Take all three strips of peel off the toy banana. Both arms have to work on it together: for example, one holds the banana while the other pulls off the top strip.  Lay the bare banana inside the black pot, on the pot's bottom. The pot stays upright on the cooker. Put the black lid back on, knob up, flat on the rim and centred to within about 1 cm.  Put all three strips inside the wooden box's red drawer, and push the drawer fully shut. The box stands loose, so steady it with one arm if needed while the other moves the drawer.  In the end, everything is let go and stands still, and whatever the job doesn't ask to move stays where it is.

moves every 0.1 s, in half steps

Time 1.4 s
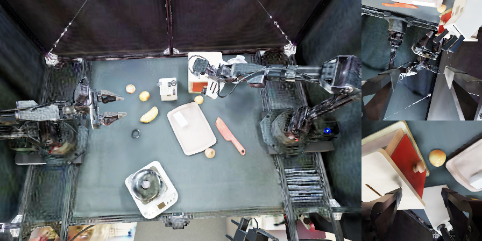C569 R526707370464588531462516409061 L449685336595520522474518595061

R501502490494522502500 L506518502494496502500
R503504480490546501500 L512536503488492505500
R500504472490560503500 L518552503483488509500
R496500470494564504500 L520556505483484511500
R495504484500570506500 L518558507487480515494
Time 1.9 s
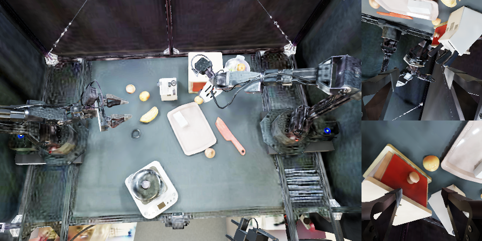C569 R527709365477590536427508432061 L452694336592529527466522591060

R494506494505574508500 L518556507493478520494
R494508506511576511490 L519552509496474524495
R495512510517576513490 L521548511498472526500
R493510512521570515489 L521550509498468532500
R493508512523562516494 L521548511500466534500
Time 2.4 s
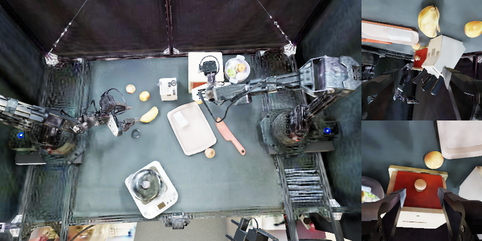C569 R527713365495585552401501488048 L455708338575549544445509583054

R493500510517536511500 L524552508496464538495
R496496506510512505500 L521558509492460538495
R494492506 L523556512492472524500
R496492504 L523552514493484510500
R496492506 L519528509498494502500
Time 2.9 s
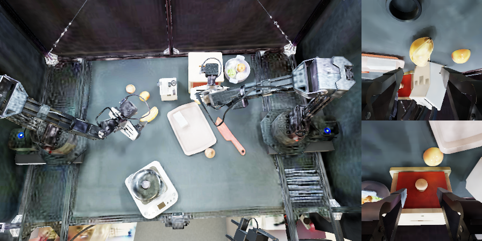C569 R527714366498582557400499498047 L459722340552565555430497571050

R496492504 L511506509
R496492504 L510492505
R496492504 L508490505
R496492504 L510488505
R496492504 L508488505
R496492504 L508488507
R496492504 L508488507
R496492504 L508488507
R496492504 L508488507
R496492504 L508488505
R496492504 L506490504
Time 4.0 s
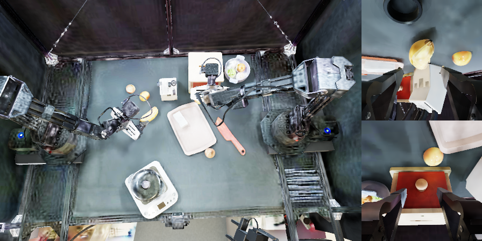C569 R527714366498582557400499498047 L459723340552565555429497571050

R496492504 L504492502
R496492504 L504492502
R494492504 L504492502
R496492504 L504492502
R496492504 L504494500
R494492504
R496492504
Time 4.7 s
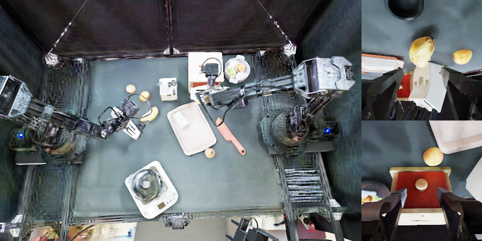C569 R527714366498582557400499498047 L460722341553565555429498570050

R496492504
R494492504
R496492504
R496492504
R494492504
R496492504
R497508518502502500500 L511510515500500498500
R494524530504502498500 L524518528
R497536544504504498493 L533532540502500498500
R499538550504504500493 L537538543502500498500
R499532542504504500494 L532546532
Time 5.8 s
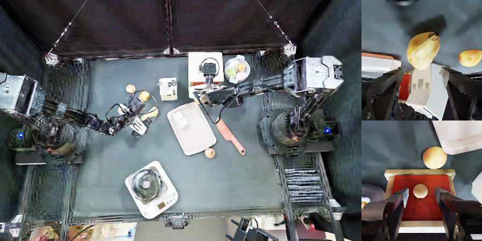C569 R526721371500582558400500500040 L466727347554563556428500570050

R500526534 L525548524
R501512520 L515540511
R501500514 L506532506
R501496510 L502518502
R501494508 L498510502
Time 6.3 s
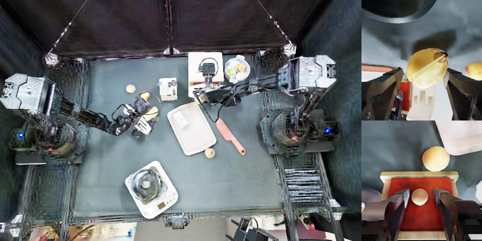C569 R526724373500581558400500500039 L469733349555563555429500571050

R501494508 L496506502
R501494508 L498504502
R501494508 L496504502
R501494508 L496504502
R502496506 L496504504
R500496506 L496504504
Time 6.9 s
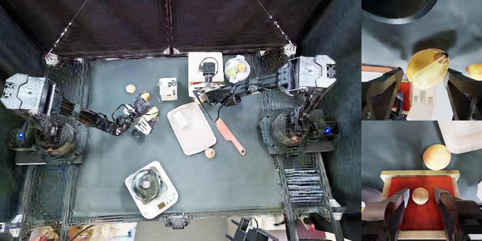C569 R526724374500581559400500501039 L469733349555562555429500571050

R500496504 L496504502
R500496502 L496504502
R498496502 L496504502
R498496502 L496504504
R498496502 L496504502
R498496502 L496504502
R498496502 L496504502
R498496502 L496504502
R498496502 L496504502
L496504502
L498504502
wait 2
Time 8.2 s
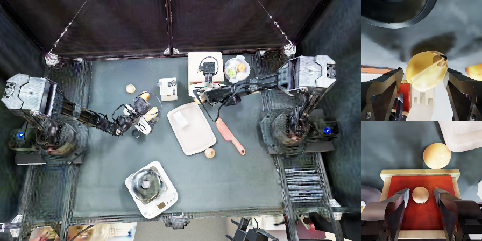C569 R526724375501581559400500501039 L469734349555563556429499571050

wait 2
L498500502498498500494
L500498500500500500494
R500498500500500500471
R500498500500500500471
R500500500500500500483
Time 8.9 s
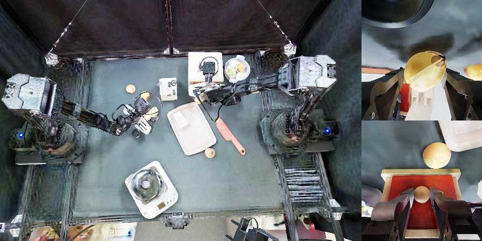C569 R526723375501581559400500501023 L469734349554563556429499570045

R500500500500500500487
R500500500500500500487
R500500500500500500487
L504498494500502498500
L509496489500504498500
L513498483500506498500
L516498477500510498500
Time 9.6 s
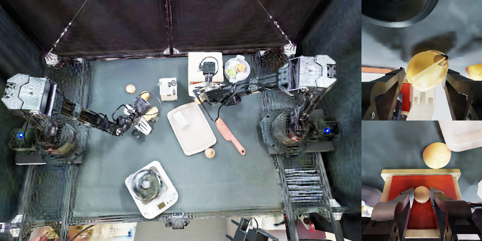C569 R526723375501581559400500501023 L470734348555562555430500571045

R500500506 L518498473500512498500
R499500510 L516500473500512500500
R499500516 L514500473498512500500
R501500518 L514500473498512500500
R499500520 L514500475500512500500
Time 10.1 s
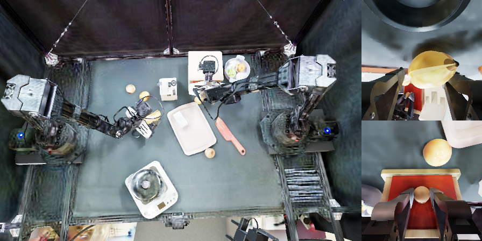C569 R526723376500581558400500501023 L472733344559562551435499576045

R501500518 L514500473500512500500
R499502514 L511500479498508500500
R499502510 L509500485
R498502506 L505500490
R498502506 L505500492
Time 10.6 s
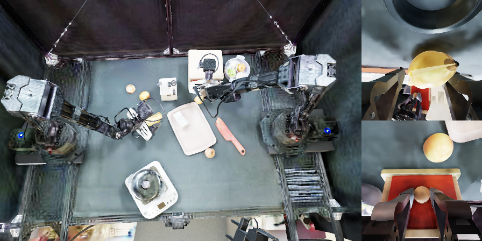C569 R526723378500581558400500501023 L473733342561563549438500578045

R498502506 L505500492
R498502504 L505498492
R498502504 L503500492
R500502504 L505500492
R500502504 L505500492
R500502504 L503500492
R500502504 L505500492
R500502504 L505500492
L505500492
L503500492
L503500492
L503500492
L503500492
L505500492
L503500492
L503500492
L505500492
L503500492
L503500492
L503500492
L505500492
L503500492
L503500492
R499500482 L507500486500510498500
R498500466 L509504481500516498500
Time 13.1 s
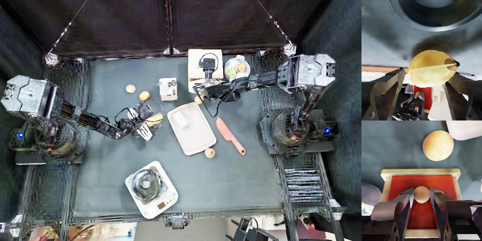C569 R526723378501581559400500501023 L475733341563562547440500580045

R499500454 L509504479500520500500
R500500446 L505510478500522502500
R501500454 L503512480500522504500
R502498466 L501512484500522504500
R502498474 L501514484500522504500
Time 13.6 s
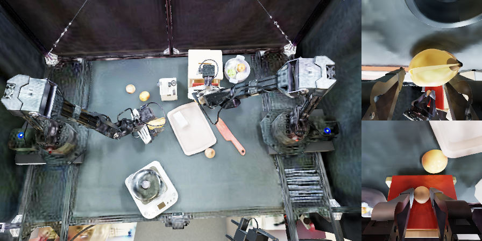C569 R525723371501581559400500502023 L478733337571561536454501589045

R502498476 L499514486502520504500
R502498476 L495514490502512504500
R501498478 L494512494500506504500
R503498478 L492512497
R503498478 L492510499
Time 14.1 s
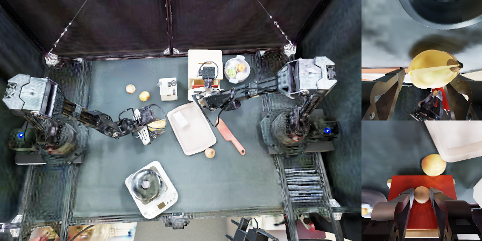C569 R525723369501581559400500502023 L479733335573561531461500592045

R503496480 L492510501
R501498484 L490510501
R503498488 L490510501
R503496488 L490510501
R503496488 L490510499
R503496488 L490510499
R503496488 L490510501
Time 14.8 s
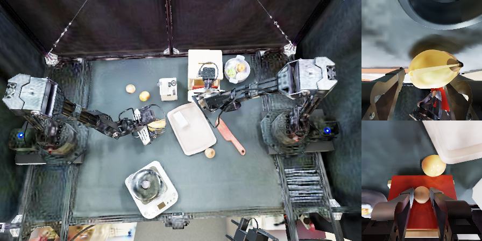C569 R525723368501581559400500502023 L479733335573561531461500592045

R503496488 L490510501
R503498492 L490510499
R500498496 L490508501
L490510501
L490508501
L490508501
L490508501
L492508499
L492508499
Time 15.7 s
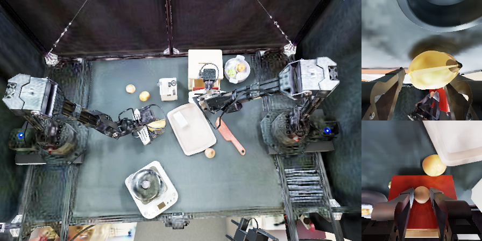C569 R526723367501581559400500501023 L479734335573561531461500592045

L492508501
L494506500
L494506500
L494506500
L494506500
L494506502
L494506502
L494506500
L494506502
L494506500
L494506500
R500500498 L496506494500504502500
R498500496 L497506488500508502500
R500502494 L497506484500510502500
R500502494 L497506480500512502500
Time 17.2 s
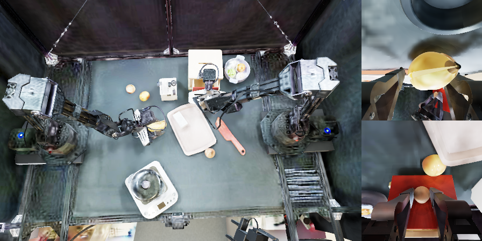C569 R526723366501581559400500501023 L479734333574561528465500593045

R498502494 L499504480500512502500
R498502496 L499506480500512502500
R498502496 L499504478500512502500
L497504478500512502500
L497504484500508502500
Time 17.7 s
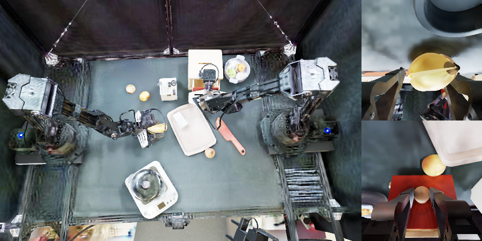C569 R526723366501581559400500501023 L479734330576561523472499596045

L497502490
L497502492
L497502492
L497502492
L497502492
L497502492
L497502492
L497502492
L498500496
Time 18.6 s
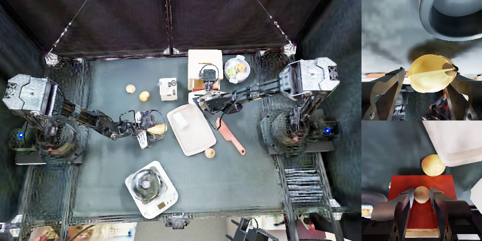C569 R526723366501581559400500501023 L479735329575562522473499596045

hold
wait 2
R500500498 L500498494
R500500496 L503498488
R500500496500500502522 L503498490
R500500496500500502522 L502496496
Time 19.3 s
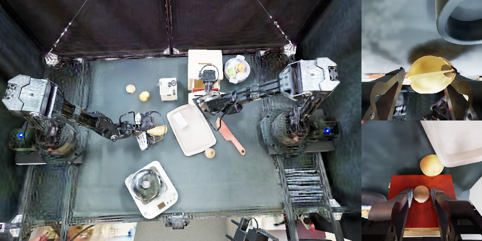C569 R525723365500581559400499501034 L479735328575562521473500596045

R503478486500500500516 L501496508
R507454478 L499496514500498498500
R497438452487518513500 L499496520
R482432435474534528500 L498496524
R471454428459552541500 L499496520
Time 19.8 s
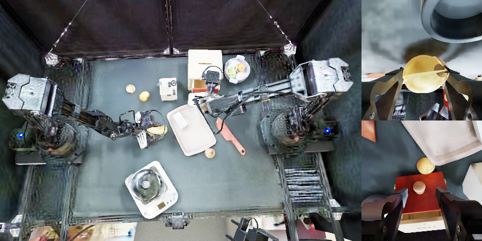C569 R524714355498586551401489514043 L479735329576562521473500596045

R463476427451564549500 L499496512
R452494431445572547500 L499498508500498500510
R444498434443574542500 L499498508500498500510
R428506437444576536500 L495474508502498500506
R412518436442576530500 L493450508
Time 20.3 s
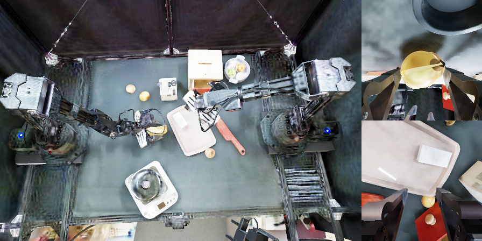C569 R512714338485597517431478569043 L478732330575562521473500596054

R394526441446570523509 L482436505498500498500
R379534446449564519509 L474436502492502495500
R396530461459550513507 L464454504486506495500
R418522473469538510500 L456470505482510495500
R452510491482522507500 L452480505486512499500
